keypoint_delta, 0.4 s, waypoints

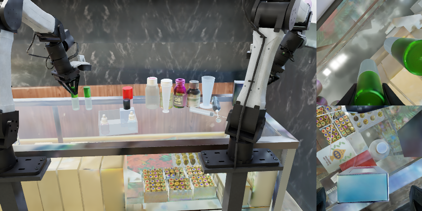R 370 274 869, -39 90 17, 40 1 91, 81. L -331 327 926, 17 97 19, 75 -1 -66, 24. Camera 409, 0 39 92, 100 0 0

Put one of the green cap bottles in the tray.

R500500500498500496501500504 L501473498496500506506500497
